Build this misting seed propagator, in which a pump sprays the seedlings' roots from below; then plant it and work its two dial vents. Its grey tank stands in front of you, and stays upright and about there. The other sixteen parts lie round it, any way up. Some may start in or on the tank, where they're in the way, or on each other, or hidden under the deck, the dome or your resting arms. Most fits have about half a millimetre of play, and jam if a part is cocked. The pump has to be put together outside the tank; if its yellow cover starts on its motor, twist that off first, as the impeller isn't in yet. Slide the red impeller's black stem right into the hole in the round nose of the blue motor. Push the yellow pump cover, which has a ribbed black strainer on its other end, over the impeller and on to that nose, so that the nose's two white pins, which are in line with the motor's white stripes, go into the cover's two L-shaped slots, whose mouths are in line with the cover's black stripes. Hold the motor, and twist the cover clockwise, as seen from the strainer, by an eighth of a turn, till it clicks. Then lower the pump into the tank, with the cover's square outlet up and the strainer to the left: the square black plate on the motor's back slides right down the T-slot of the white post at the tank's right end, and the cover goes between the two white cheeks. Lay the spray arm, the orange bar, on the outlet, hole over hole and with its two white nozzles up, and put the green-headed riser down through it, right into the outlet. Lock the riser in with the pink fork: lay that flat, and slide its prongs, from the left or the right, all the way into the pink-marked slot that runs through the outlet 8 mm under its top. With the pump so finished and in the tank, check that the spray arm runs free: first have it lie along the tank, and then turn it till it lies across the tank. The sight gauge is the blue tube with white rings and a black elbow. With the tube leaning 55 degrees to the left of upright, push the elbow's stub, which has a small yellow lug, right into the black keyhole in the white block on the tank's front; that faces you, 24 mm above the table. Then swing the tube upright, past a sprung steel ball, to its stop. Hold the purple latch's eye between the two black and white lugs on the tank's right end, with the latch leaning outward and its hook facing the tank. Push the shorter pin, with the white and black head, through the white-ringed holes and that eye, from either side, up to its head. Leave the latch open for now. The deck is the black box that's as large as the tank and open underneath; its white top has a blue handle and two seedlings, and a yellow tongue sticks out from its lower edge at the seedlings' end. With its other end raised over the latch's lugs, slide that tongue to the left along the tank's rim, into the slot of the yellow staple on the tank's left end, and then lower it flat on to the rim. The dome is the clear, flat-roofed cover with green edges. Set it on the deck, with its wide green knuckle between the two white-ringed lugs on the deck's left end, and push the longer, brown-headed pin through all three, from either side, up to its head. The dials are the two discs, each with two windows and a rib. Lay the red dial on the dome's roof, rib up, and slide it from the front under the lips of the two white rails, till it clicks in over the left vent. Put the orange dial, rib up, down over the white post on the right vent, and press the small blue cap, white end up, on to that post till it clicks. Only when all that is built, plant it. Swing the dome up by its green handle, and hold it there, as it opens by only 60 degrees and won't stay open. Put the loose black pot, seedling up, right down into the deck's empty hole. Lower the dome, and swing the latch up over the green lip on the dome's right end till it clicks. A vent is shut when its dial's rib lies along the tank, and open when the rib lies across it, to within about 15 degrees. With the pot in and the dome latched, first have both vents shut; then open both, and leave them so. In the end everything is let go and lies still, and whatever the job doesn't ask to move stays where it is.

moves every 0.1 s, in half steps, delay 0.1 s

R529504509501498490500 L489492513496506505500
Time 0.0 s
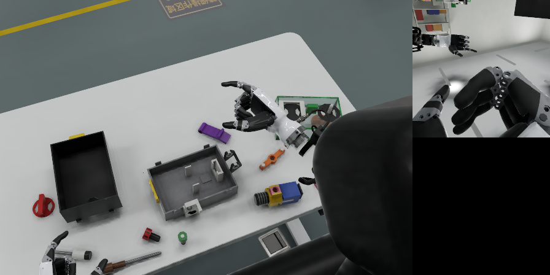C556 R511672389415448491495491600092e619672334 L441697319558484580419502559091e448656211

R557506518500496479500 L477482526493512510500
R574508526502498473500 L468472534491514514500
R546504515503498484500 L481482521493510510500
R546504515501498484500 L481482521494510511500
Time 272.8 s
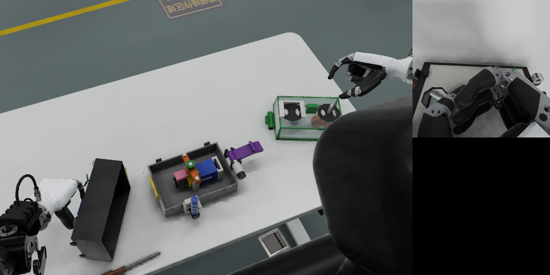C556 R576679409407528477476500597053e641625334 L427721351549587507497494600040e430627281

L490476478505464497490
L490480484506468496490
L491486489504476493490e488498467
L490488493504480493490e488504467
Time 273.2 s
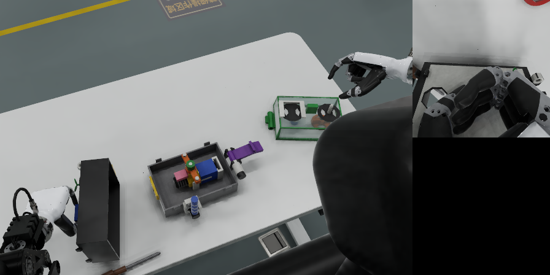C556 R576679409407528477476500597053e641625334 L427717347549585521473492596040e427622275

L487496483502478494490
L488498484502478492490
L494492494506478494490
L492494491506478496490
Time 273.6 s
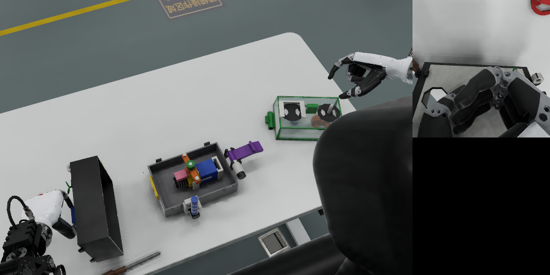C556 R576679409407528477476500597053e641625334 L424717344549582530458492590040e426622271

L495494490504480493490e492510474
L494494494504480493490e491512470
L488500486504478495490
L492500487504480495490
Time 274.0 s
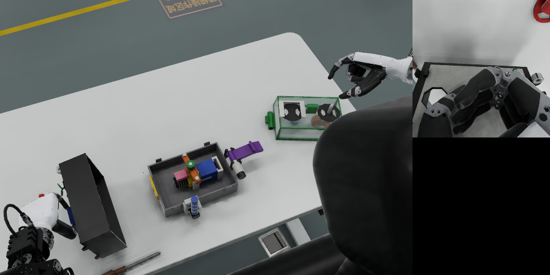C556 R576679409407528477476500597053e641625334 L424717342547579539445492583040e425624267

L496494494506482494490
L495492496508476494490
L497492497508470494490e495520482
L503494499505482497490e497518482
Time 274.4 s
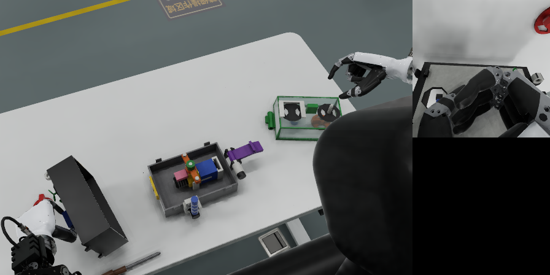C556 R576679409407528477476500597053e641625334 L423714343543575551432490572040e424625265

L499506491
L494504494
L497494503
L497494503
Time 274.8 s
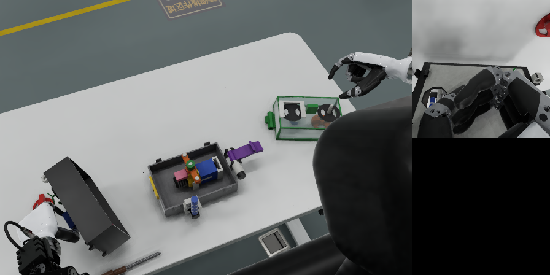C556 R576679409407528477476500597053e641625334 L423716341542575551430491571040e424627264

L496494505
L497496503
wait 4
L496502499487500508490
L493504496474500517490
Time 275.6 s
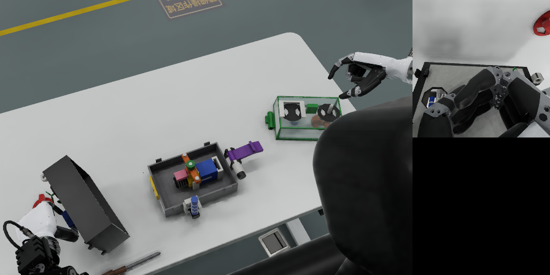C556 R576679409407528477476500597053e641625334 L422716340539578549429492570040e424626265

L499494504472500522490
L501488509474502523490
L501484509477502526490
L499480508478502529490
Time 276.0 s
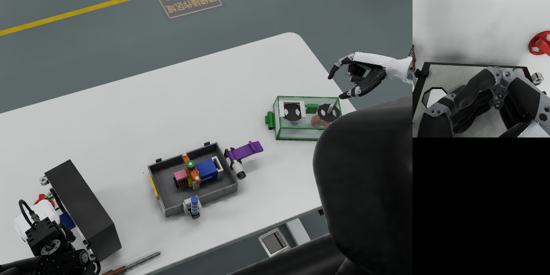C556 R576679409407528477476500597053e641625334 L419718336524592530428496570040e429620276

L507462532483508532490
L514462540486512531490
L512480523479508531490
L509486518478506531490e618488591
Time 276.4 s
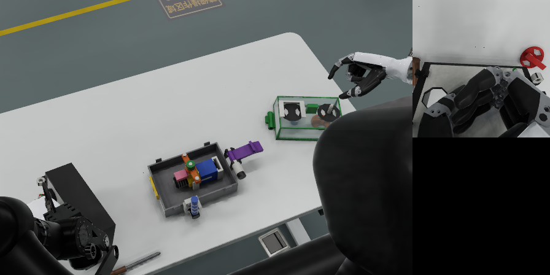C556 R576679409407528477476500597053e641625334 L418713337506598517430492571040e443611295

L508490515477508532490
L508492515477508532490
L506496508488506519490
L509498511496506507490
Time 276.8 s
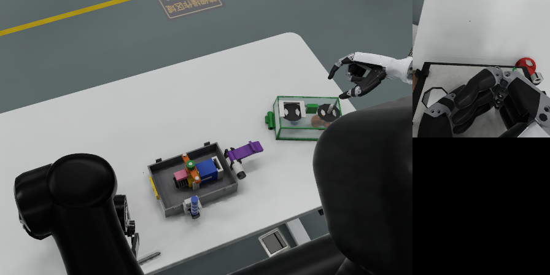C556 R576679409407528477476500597053e641625334 L418712338487599503433489574040e462611309

hold
L496496499
L497496497
L497498497
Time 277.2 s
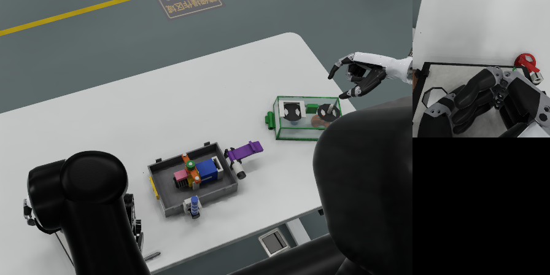C556 R576679409407528477476500597053e641625334 L419711339485599502435489575040e465611310

hold
hold
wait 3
L498504499
L498508499
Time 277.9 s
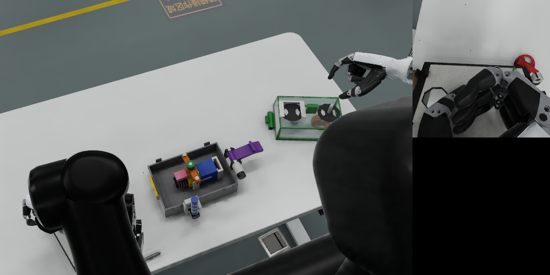C556 R576679409407528477476500597053e641625334 L418712339485599502435489575040e466612310

L500512500
L502514501e520514509
L503512499e524514510
L507512504
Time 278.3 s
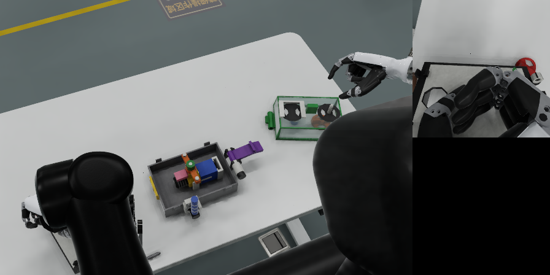C556 R576679409407528477476500597053e641625334 L418714339484599501434489574040e467613311

L503508503
L500500500
L500500500500500500490
hold
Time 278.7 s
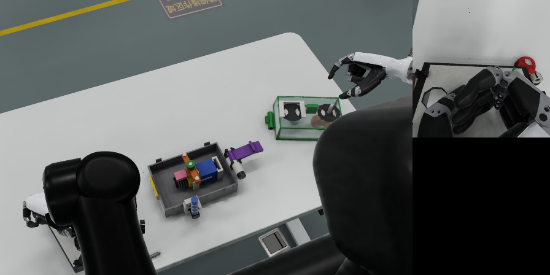C556 R576679409407528477476500597053e641625334 L417714339484599502435488575040e468614312

hold
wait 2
L504502501
L505504504503502499490
L512502508504504495490
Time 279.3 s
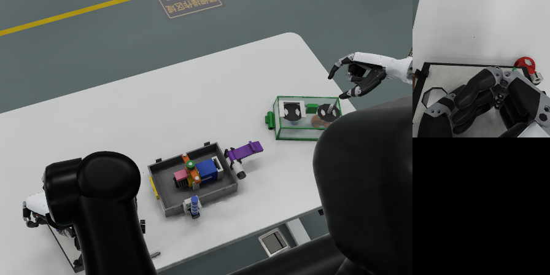C556 R576679409407528477476500597053e641625334 L417714339484599502434487574040e468614312

L519500512506504494490
L524500516507506492490e508492501
L524498518507506490490
L524498518507508492490
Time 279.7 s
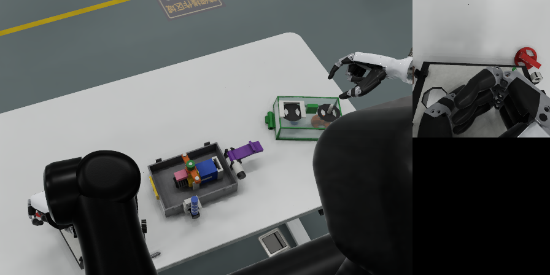C556 R576679409407528477476500597053e641625334 L422714342489599507436488576040e468613311

L518496516506506494490
L511498510506504496490
L511498510506502496490
L510500507504502495490
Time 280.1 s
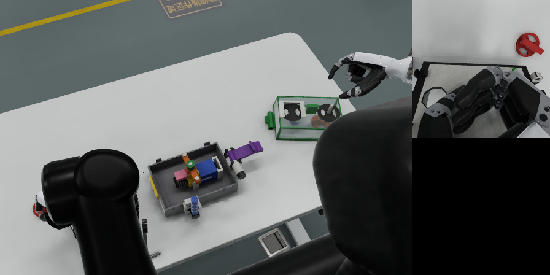C556 R576679409407528477476500597053e641625334 L425714344493599511438487578040e468612311

L508500507
L506498508503502497490
L510500509504504495490
L504500506
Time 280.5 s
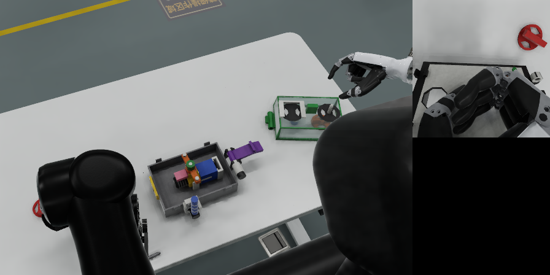C556 R576679409407528477476500597053e641625334 L427714347497599513440487579040e467612311

hold
hold
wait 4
L485494487496496505490
L473490474493492510490
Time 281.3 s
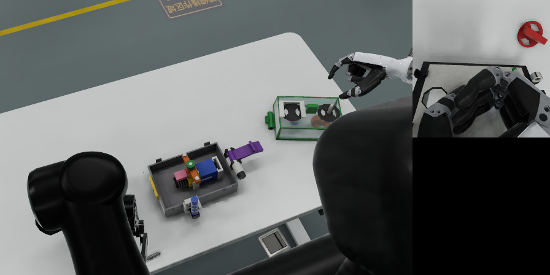C556 R576679409407528477476500597053e641625334 L426714345496599513439488578040e465612310

L472490476493490510490
L482494484494494506490
L483496488496496507490
L485496489496494507490
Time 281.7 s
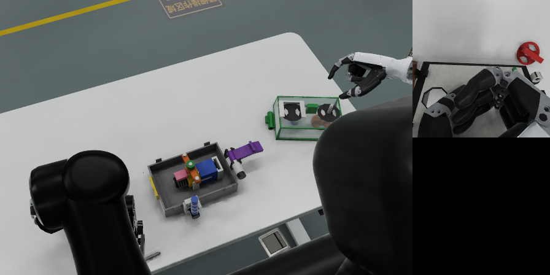C556 R576679409407528477476500597053e641625334 L421713341490599508435488575040e466612310

L489500490496496505490
L490500493e520506509
L490500493499498504490e522506509
L498498499497500503490
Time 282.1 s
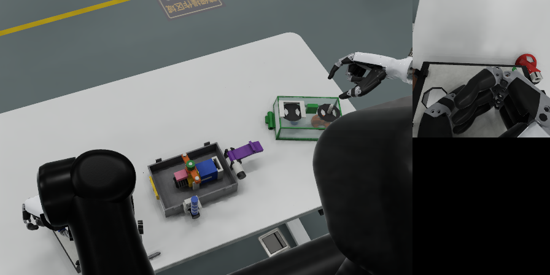C556 R576679409407528477476500597053e641625334 L418713338487599505434487574040e467612311

L498498499
L496500501
L497504503
L497504501e511508506
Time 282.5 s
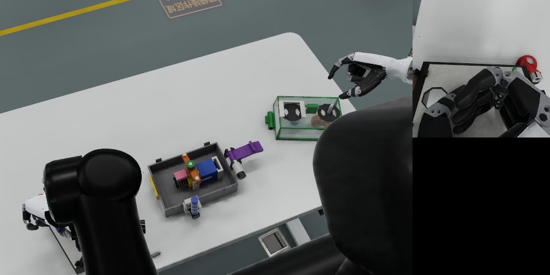C556 R576679409407528477476500597053e641625334 L418713338486599504434488574040e469613312

Le511506504
L503500503
L503500503
hold
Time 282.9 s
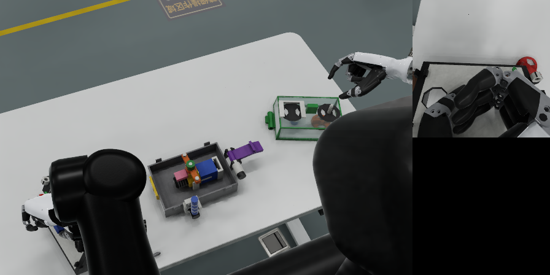C556 R576679409407528477476500597053e641625334 L418714338486599504434488574040e470614312

hold
hold
L499502502
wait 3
L498514499
L498518499
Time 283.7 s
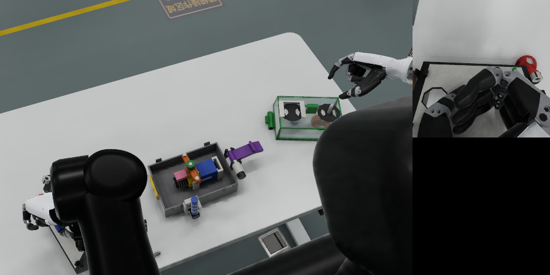C556 R576679409407528477476500597053e641625334 L417714339485599505433487573040e470614312

L511516506500500500490
L527508513500504500490
L536504518499508497490
L538502519499508497490
